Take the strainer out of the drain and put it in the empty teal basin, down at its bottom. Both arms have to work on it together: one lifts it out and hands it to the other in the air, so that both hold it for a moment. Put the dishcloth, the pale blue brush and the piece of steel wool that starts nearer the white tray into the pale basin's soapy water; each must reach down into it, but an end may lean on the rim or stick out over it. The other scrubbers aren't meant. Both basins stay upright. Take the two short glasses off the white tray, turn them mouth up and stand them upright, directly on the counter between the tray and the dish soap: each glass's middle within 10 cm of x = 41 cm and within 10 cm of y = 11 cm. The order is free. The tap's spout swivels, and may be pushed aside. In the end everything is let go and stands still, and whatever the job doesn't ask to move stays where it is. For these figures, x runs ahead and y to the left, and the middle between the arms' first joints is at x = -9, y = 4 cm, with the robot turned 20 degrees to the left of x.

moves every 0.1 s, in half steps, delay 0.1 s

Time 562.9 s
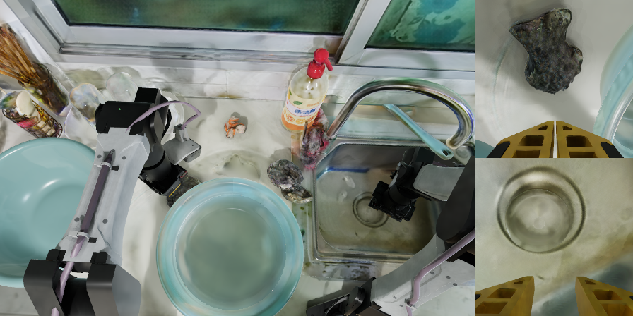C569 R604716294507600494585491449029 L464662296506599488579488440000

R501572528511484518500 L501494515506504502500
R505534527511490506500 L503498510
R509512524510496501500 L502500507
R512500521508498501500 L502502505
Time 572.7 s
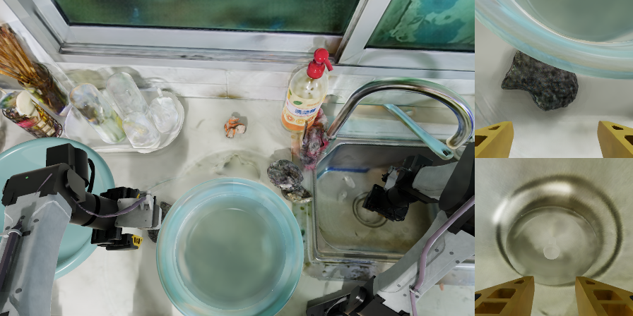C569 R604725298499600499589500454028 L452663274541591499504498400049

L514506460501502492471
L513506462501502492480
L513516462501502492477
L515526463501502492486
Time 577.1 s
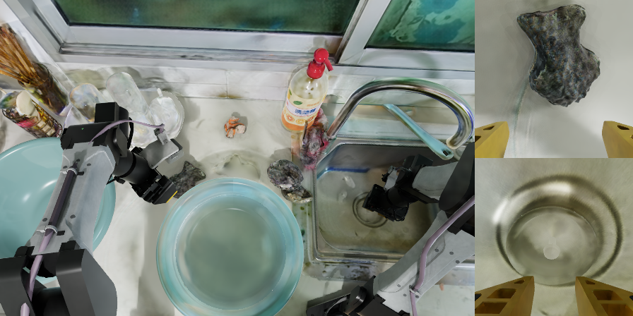C569 R604725298499600499589500454028 L458671303530595504575479438071

L495472532496398530500
L497472528498396529500
L499474521502400526500
L500476517503404527500
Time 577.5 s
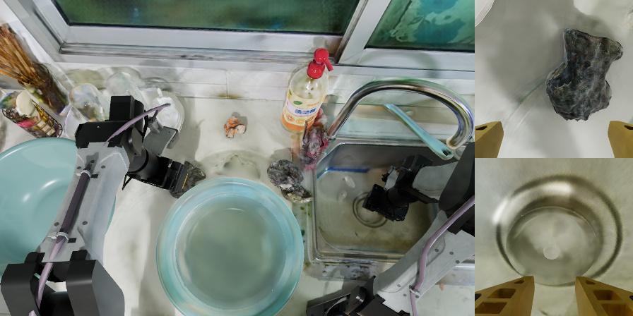C569 R604725298499600499589500454028 L459669307514598511597488479075

L501480509505420523500
L499486504505436521500
L493490502505458517500
L489492501504474514500
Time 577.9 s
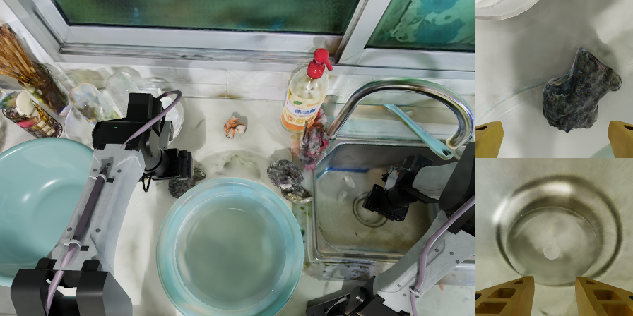C569 R604725298499600499589500454028 L461668307504599515599494511075

L489492502502484511500
L492492504502490511500
L494492504502494511500
L494492504502496511500
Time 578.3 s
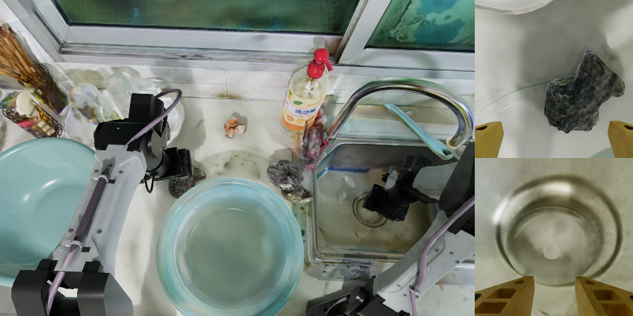C569 R604725298499600499589500454028 L460668307501599515599496516075

L497492503504498508500
L497492503502498505500
L497492503
L499494504
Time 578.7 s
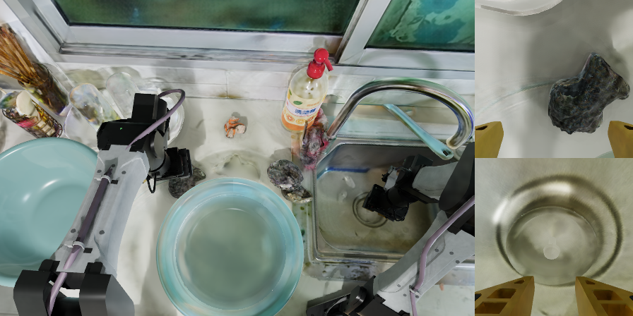C569 R604725298499600499589500454028 L460667308498599515598500518075

L501494503
L503494503
L503494503
L501494503
L501496503
L501496503
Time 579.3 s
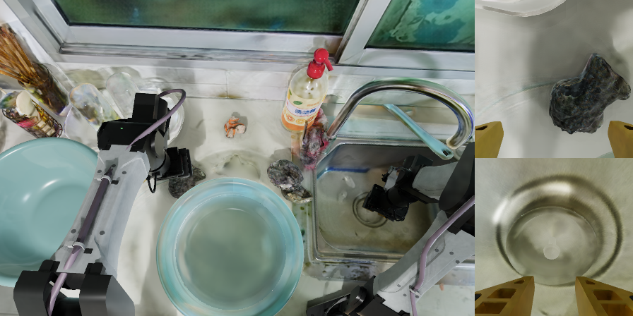C569 R604725298499600499589500454028 L460667308497599515598500517075

hold
hold
hold
hold
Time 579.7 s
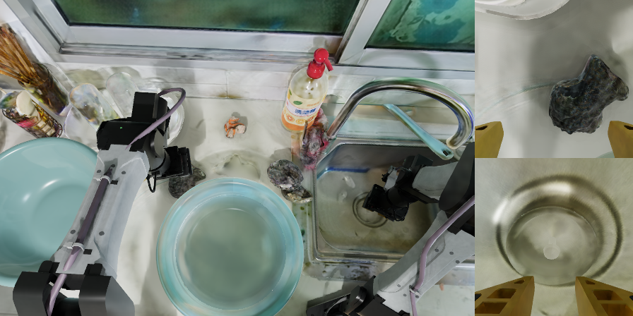C569 R604725298499600499589500454028 L460667308497599516599500517075

L504504501499510497500
L508506503496520492500
L514512507494538487500
L522522510492554480500
L528538512488568475500
L528556510482578473500
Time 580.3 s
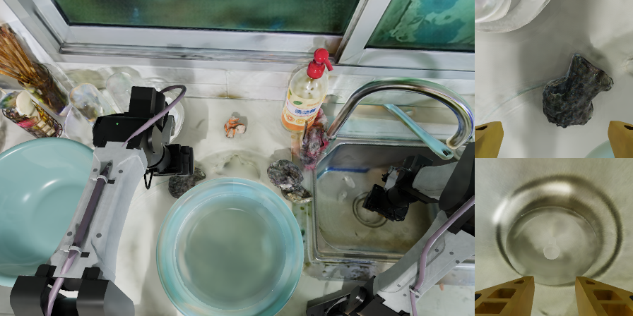C569 R604725298499600499589500454028 L463663310507598516600494496075

L528568510480580472500
L530564510483580471500
L526554509488568473500
L520548509491556476500
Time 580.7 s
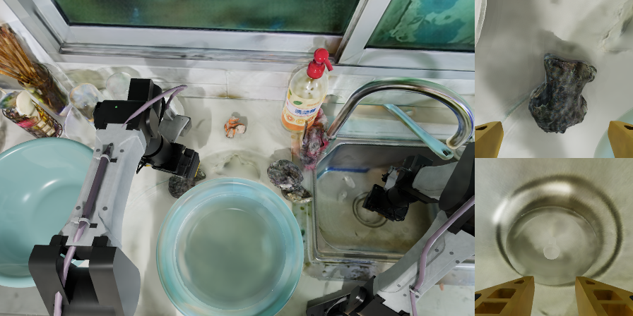C569 R604725298499600499589500454028 L467667311521598503591482462075

R499516502 L516556503489538483500
R498532506 L513570500486524491500
R498550506 L511586491480514497500
R498558506 L513596486476510502500
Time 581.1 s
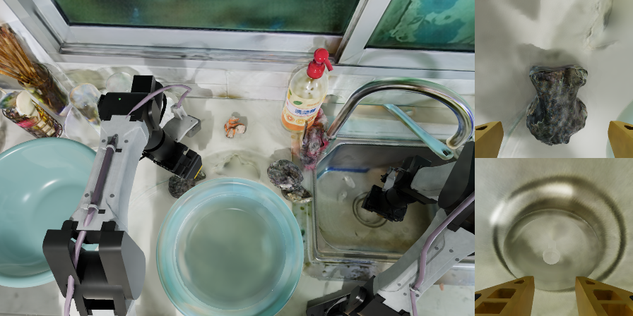C569 R604729297499600499589500454028 L468671312525597498583478450075

R499550508 L513594486478508503500
R502540507 L513590486482506502500
R502524507 L508572488487506502500
R502512507 L501560485487504502500
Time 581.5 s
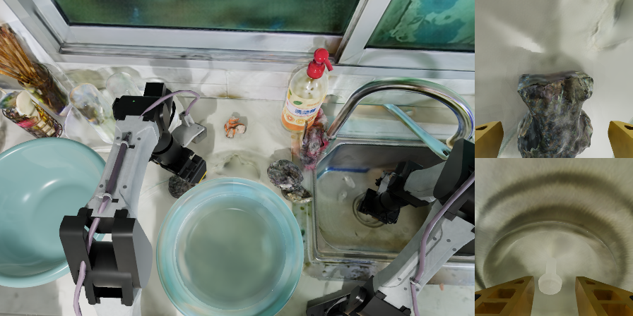C569 R604736297499600498589500454028 L471677312523597493582476448075

R502504507 L498558480485502501500
R502504507 L498558480485502501500
R502504507503500499471 L500558481485502501460
R502504507501500498471 L500558481485502501460
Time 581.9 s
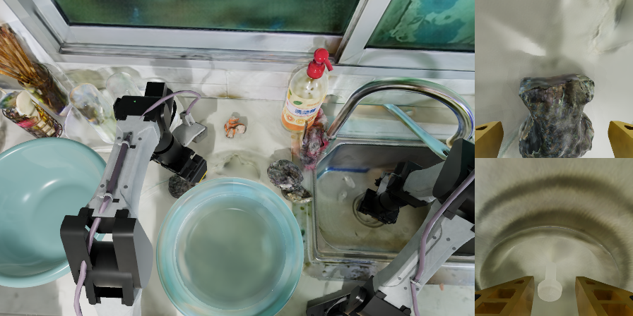C569 R604736298498600499589502454015 L471678312523597493582476449055

R504502501499500497486 L500552481485502499460
R501502503499500497486 L501536485490502499465
R501502503499500497486 L498528489492502499474
L498532489491502501493
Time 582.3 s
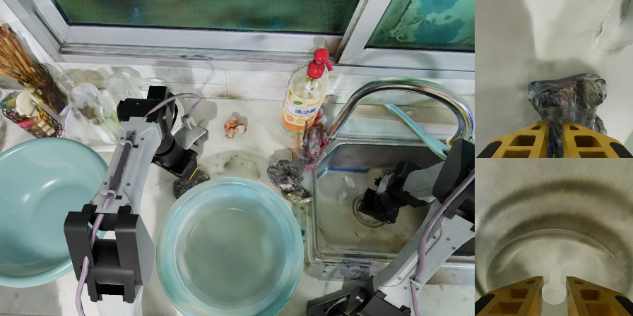C569 R604736298498600499589501454015 L471680311524597491582474449000

L496534488490502503500
L496534488490502503500
L496534488490502503500
L496534488490502503500
L496534488491502501500
L496534488491502501500
L496534486491502501500
L496534488490500503500
L496534488490500503500
L496534488490500503500
L496534488490500503500
L496534488490500503500
L496534488490500503500
L496534486491500501500
L496534486491500501500
L495510496496500499500
L494486504502500494500
L487462494506500489500
L486438487509500486500
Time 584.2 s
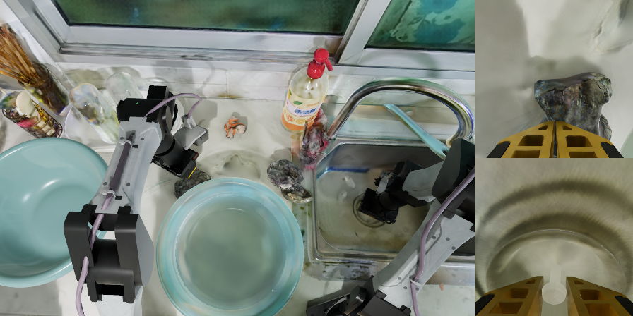C569 R604736298499600499589501454015 L471680311525596491581474448000

L476438454506502483500
L469438430508504482500
L467450423508514471500
L470460426509522461500
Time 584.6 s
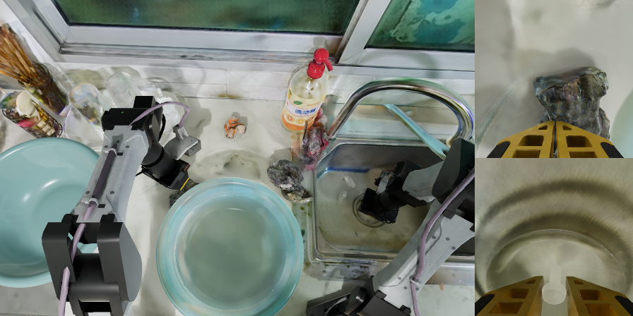C569 R604736298499600499589501454015 L466677299531594486579467448000

L480470449512522460500
L489472464515520463500
L502464488517514474500
L508458503519510483500
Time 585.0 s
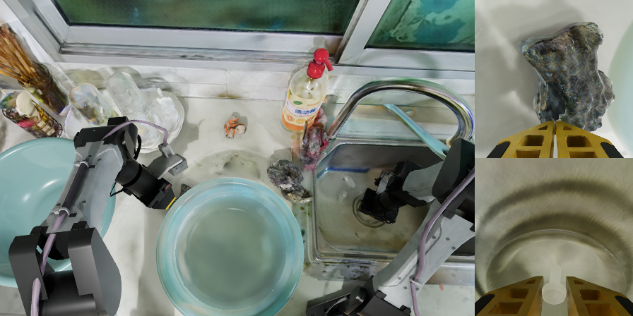C569 R604736298499600499589501454015 L462678291543588481568454442000

L507456509517504489500
L506458508514500490500
L505458510513500492500
L503458510513498492500
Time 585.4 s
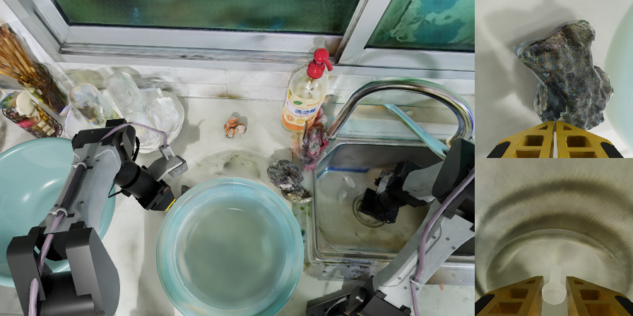C569 R604736298499600499589501454015 L463677291545587482565454439000

L502464507511498493500
L501478504506498496500
L500494500
hold
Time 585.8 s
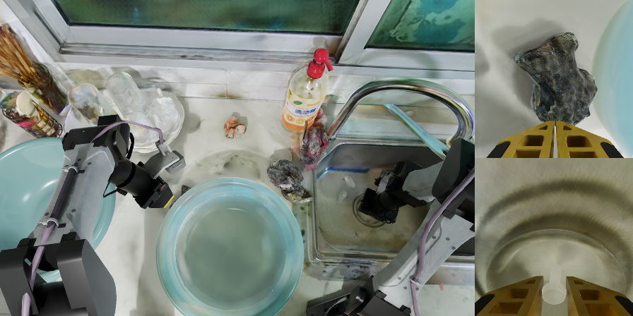C569 R604736298499600499589501454015 L463672292548587487564456437000

hold
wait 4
L493504491493500508500
L488506481484500516500
L475512468473498529500
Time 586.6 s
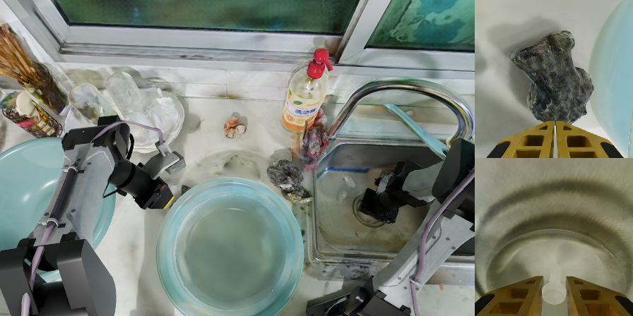C569 R604736298499600499589501454015 L463672290547587483564453439000

L467516461467496541500
L465526460462490544500
L471534460460486543500
L480542466464490532500
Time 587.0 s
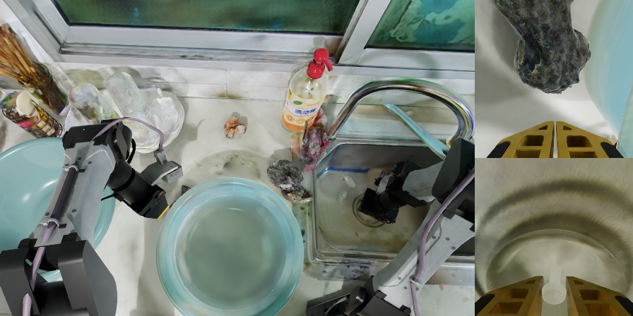C569 R604736298499600499589501454015 L459672282535589469574454450000

L486544468469492523500
L497544473474496508500
L507544475476496496500
L515548476477496488500
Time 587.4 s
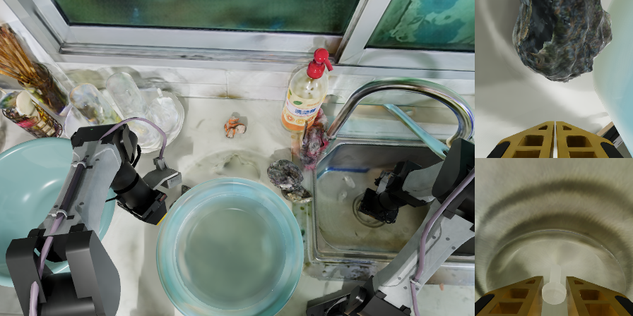C569 R604736298499600499589501454015 L458676279532586461577453458000

L522546478477496479500
L524540481480496478500
L524536487484496480500
L518528491487498487500
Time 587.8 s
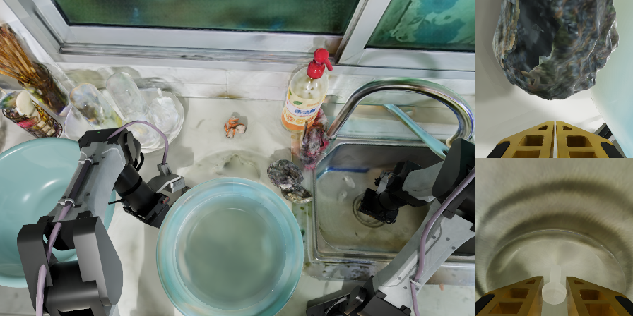C569 R604736298499600499589501454015 L461680277540580456574443463000

L511522491490498492500
L514520503495500490500
L518520515501500485500
L522522527505498480500
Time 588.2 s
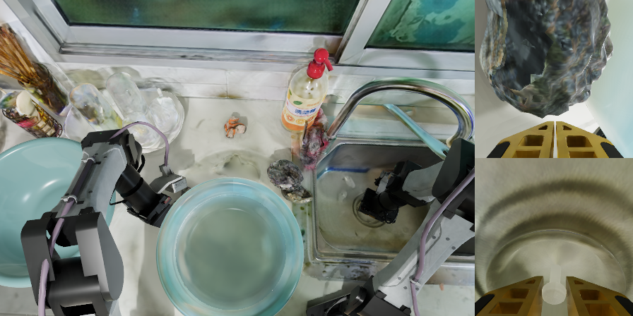C569 R604736298499600499589501454015 L463680278545578455571439465000

L527520537510496478500
L528518541514490479500
L529518544515486480500
L529516544512484483500
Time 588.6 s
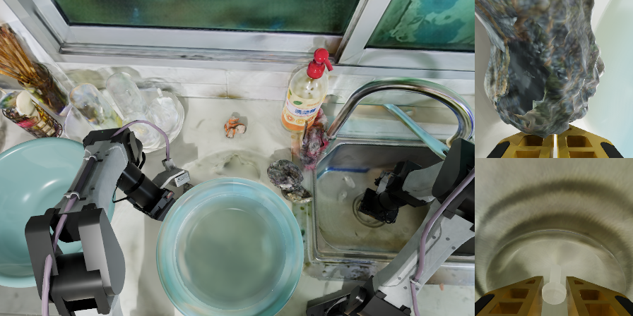C569 R604736298499600499589501454015 L466681283553576464566436462000

L530512542510484484500
L530512542506484487500
L532512543505484491500
L531514540505486493500
